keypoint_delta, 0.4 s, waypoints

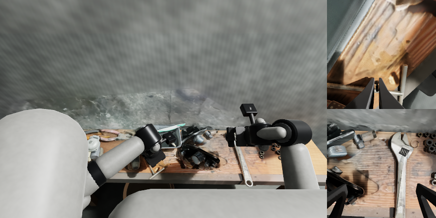R 283 516 353, -2 85 53, 100 1 3, 89. L -41 640 323, 11 99 8, 60 0 -80, 6. Base. Camera 671, -1 71 70, 100 1 0

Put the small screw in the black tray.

R501500500499500501499501501 L496468498497500505503500495
